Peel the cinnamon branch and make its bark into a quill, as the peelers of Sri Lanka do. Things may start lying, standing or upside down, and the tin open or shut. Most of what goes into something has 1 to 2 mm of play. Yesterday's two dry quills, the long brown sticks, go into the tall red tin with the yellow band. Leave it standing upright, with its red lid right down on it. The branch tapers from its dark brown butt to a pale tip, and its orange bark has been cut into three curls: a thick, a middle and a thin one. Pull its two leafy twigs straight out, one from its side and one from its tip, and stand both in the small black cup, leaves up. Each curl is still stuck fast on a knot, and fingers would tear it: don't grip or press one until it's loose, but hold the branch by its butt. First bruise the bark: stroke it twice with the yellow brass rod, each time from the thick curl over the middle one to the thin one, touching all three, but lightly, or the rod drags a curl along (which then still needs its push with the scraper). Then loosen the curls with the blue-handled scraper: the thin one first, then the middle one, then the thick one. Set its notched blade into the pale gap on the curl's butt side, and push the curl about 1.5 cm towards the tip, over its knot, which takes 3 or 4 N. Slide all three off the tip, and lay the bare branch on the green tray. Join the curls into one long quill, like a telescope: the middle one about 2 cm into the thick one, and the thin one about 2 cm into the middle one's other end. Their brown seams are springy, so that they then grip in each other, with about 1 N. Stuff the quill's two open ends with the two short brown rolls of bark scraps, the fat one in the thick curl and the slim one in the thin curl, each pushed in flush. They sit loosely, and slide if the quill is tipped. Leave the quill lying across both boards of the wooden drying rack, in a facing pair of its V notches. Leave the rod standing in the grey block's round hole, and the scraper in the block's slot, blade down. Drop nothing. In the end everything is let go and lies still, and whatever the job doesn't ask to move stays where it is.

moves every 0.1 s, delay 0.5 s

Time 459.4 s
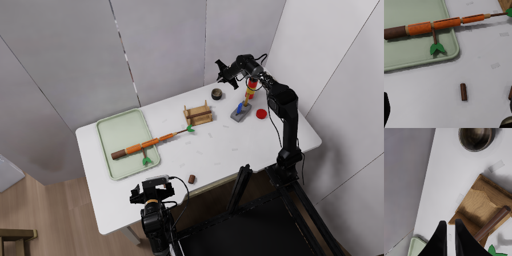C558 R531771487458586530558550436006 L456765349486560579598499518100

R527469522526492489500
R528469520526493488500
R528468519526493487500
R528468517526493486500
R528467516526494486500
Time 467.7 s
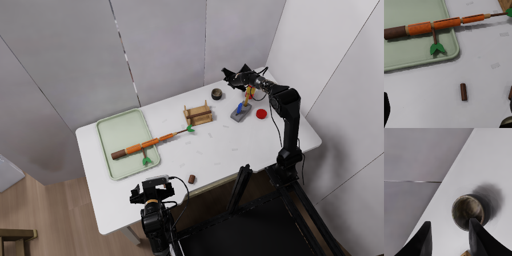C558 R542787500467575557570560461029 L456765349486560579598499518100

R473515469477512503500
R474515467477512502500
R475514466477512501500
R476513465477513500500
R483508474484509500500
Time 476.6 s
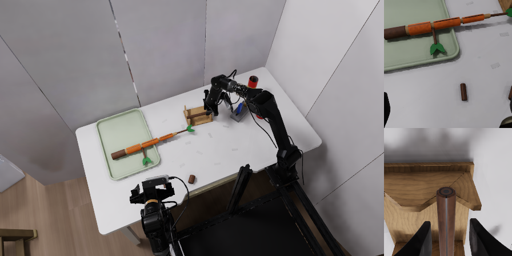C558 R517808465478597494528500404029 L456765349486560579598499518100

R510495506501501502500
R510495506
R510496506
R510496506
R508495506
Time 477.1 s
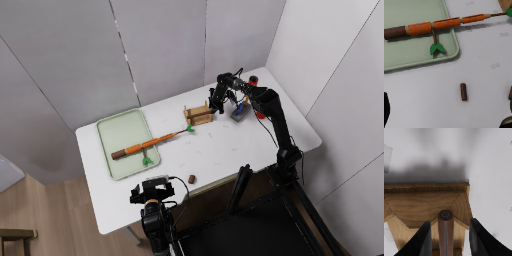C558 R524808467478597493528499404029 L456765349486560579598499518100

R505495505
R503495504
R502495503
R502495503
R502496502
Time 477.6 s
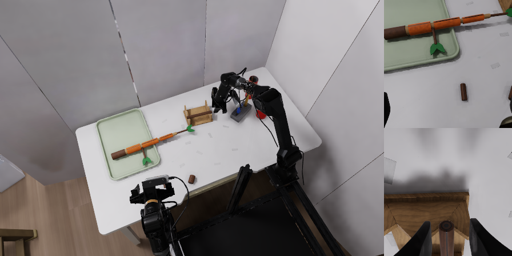C558 R528808468477597493528499404029 L456765349486560579598499518100

R502498501
hold
hold
hold
hold
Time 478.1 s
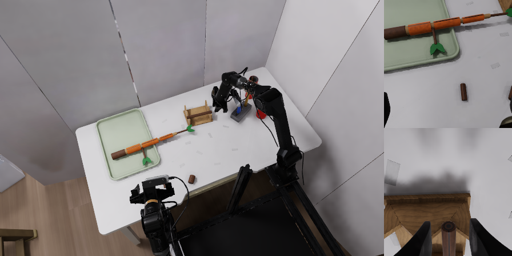C558 R528807469476597493527500404029 L456765349486560579598499518100

R495499499
R490498497
R479496494500500499500
R470495492501500498500
R475498491
R480506490499499497500
R484511491499499497500
R487512494499500497500
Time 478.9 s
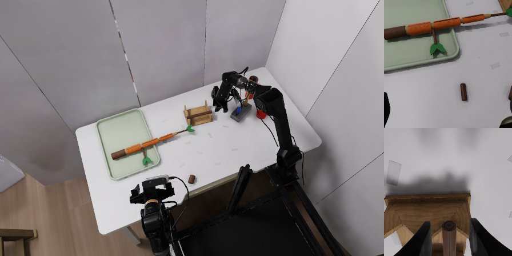C558 R528806469476597494527501404029 L456765349486560579598499518100

R491513496500500497500
R493513497
R495513499
R496513500
R497513499
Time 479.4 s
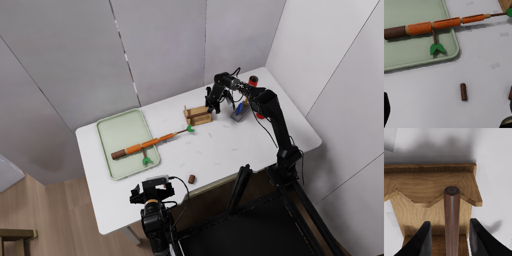C558 R518806467476597495527502404029 L456765349486560579598499518100

R498513499
R498514498
R499513497
R499510497
R500508497
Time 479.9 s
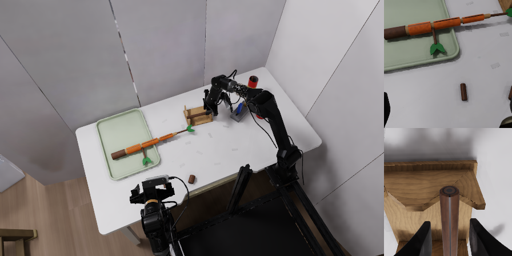C558 R516809466477597494527501404029 L456765349486560579598499518100

R500506497
R500506497
R500506497
R499506497
R499505498
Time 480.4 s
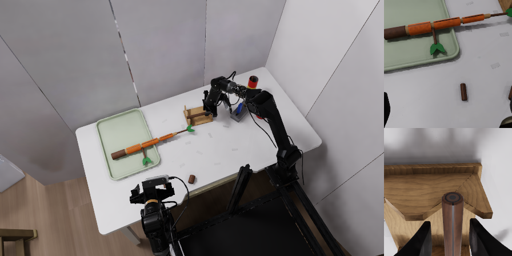C558 R516812466477597495527501404029 L456765349486560579598499518100

R500505498
R500504499
R500503499
R500503499
R500503499
R500503499
R500503499
R500503499
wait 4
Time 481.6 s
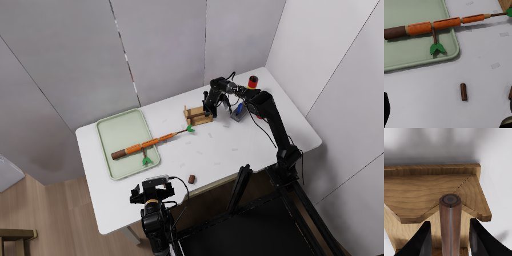C558 R516813465477597495527501404029 L456765349486560579598499518100

R500500500500500500478
R500500500500500500478
R500500500500500500489
R500500500499500500493
R500500500499500500493
R500500500500500500493
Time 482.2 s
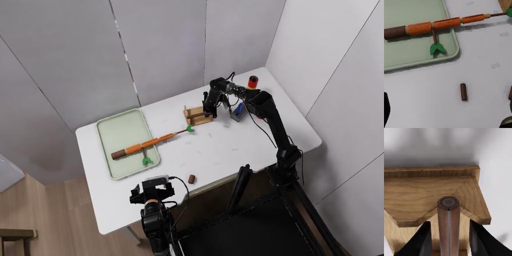C558 R516813465478597495527501404024 L456765349486560579598499518100

R500495500
R500491500
R503479496
R505467492
R512462483499501501490
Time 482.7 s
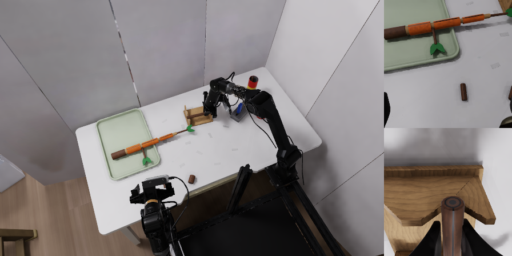C558 R515813465478597495527501404015 L456765349486560579598499518100

R519464474499502501490
R525482468499503501490
R527498466499504501490
R521506472500504502490
R517515476500503502490
R515520479501503502490
R515524480501502502490
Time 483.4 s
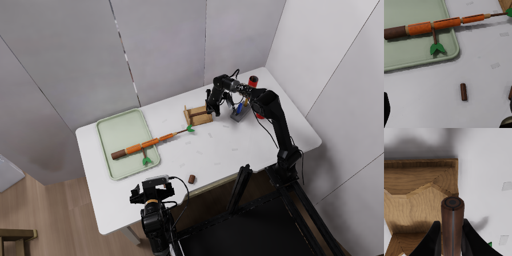C558 R520803460479598494526500403015 L456765349486560579598499518100

R509516487
R506515491
R504514494501501503490
R505516493
R504515494501502502490
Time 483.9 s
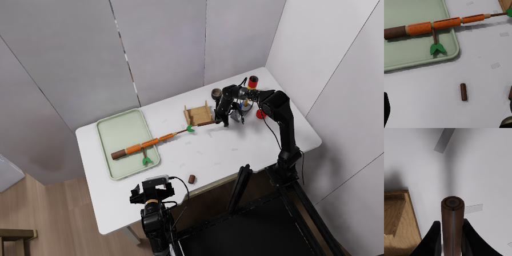C558 R530809448480598494522498402014 L456765349486560579598499518100

R503511496
R502510498
R502510498
R501510498
R501510498
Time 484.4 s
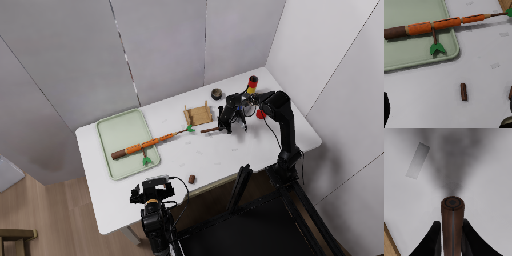C558 R534817443479598495521499402014 L456765349486560579598499518100

R501509498
R501508499
R501508499
R500505499
R500503499
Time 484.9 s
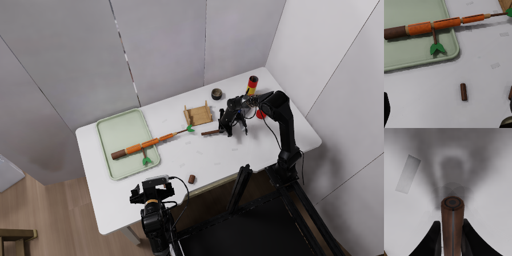C558 R535821442478598496520500402014 L456765349486560579598499518100

R500501499500500500518
R500501499500500500518
R501501500500501500514
hold
hold
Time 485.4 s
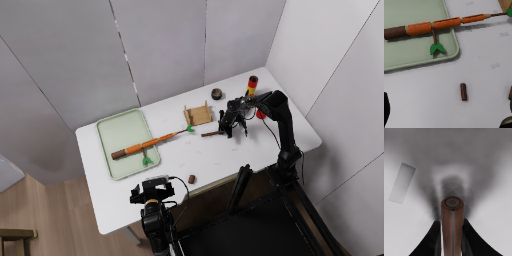C558 R535824442478598496520500402015 L456765349486560579598499518100

hold
hold
hold
hold
hold
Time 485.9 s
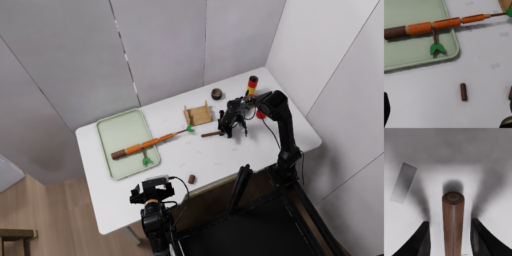C558 R535824442478598496520501402031 L456765349486560579598499518100

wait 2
R502500500
R505500501
R509500501
R511500502
R512500502
R512500503
R510500502
R510500502
R510500502
R508500502
R506500502
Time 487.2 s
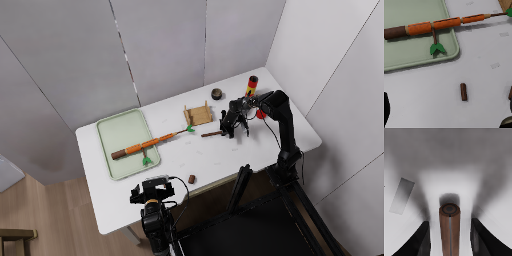C558 R538824442478597496519500402031 L456765349486560579598499518100

R504500501
R503500501
R503500501
R503500501
R503500501
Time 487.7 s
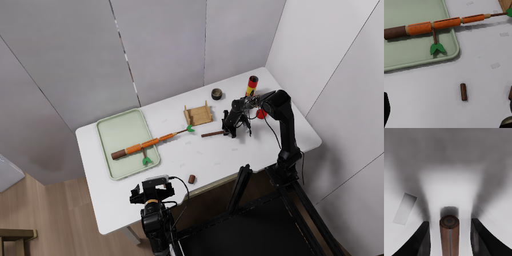C558 R540824442478597496519500402031 L456765349486560579598499518100

R503500501
R502499501
hold
hold
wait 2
R500500500500500500476
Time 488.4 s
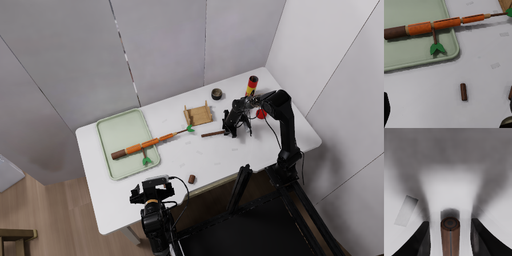C558 R541824443478597496519501402031 L456765349486560579598499518100

R500500500500500500476
R500500500500500500487
R500500500500500500494
R500500500500500500494
R499500500500500500494
R500496500
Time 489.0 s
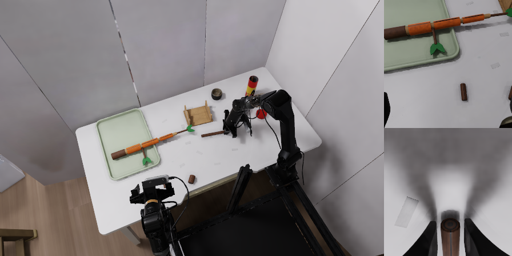C558 R541824443478597496519500402017 L456765349486560579598499518100

R500492500
R501480502501499501490
R503468502503497501490
R508456505507494501490
R513448507510491502490
R519444507514489502490
R524443507516486502490
R527445504518485501490
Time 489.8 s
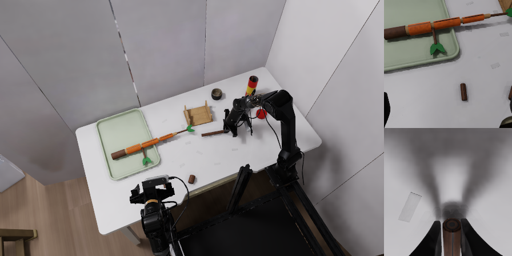C558 R542821443477597497520502402014 L456765349486560579598499518100

R529447503519484500490
R527452504520485498490
R525456506520485497490
R520463513520486496490
R516468519520486495490
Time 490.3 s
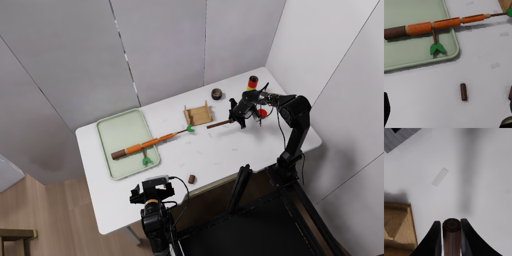C558 R548800446473596511532520407014 L456765349486560579598499518100

R513472525521486494490
R510472530522487494490
R509470532523487494490
R508467533524487494490
R508464533524488493490
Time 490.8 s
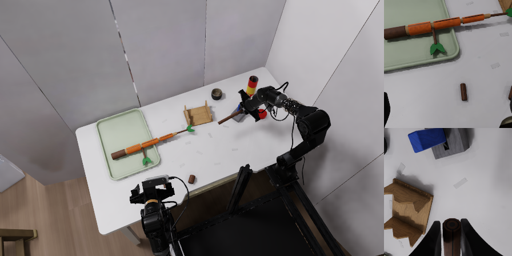C558 R558782449471591530549541423015 L456765349486560579598499518100

R508462533524488492490
R509461531524489491490
R510460530524489490490
R511459528524489490490
R511458527524490489490
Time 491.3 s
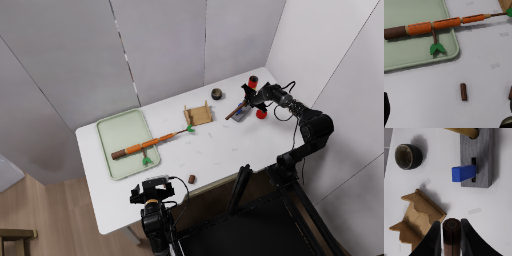C558 R563774458472584547565552446015 L456765349486560579598499518100

R511457526524490488490
R511456525524491488490
R510459528524491487490
R508462530524491487490
R506469537524492486490
